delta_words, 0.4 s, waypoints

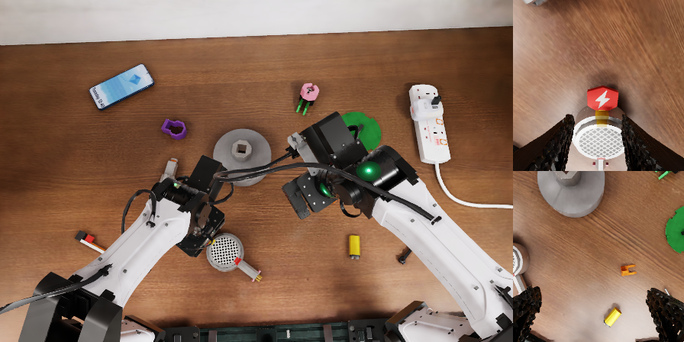R 100 729 250, -19 94 28, 84 0 54, 93. L -124 847 176, -1 100 0, 61 0 80, 46. Camera 906, -1 94 35, 100 1 0

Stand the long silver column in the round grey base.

R away 1 tipaway 0 close 1 L right 3 up 5 away 6 tipaway 0 close 1
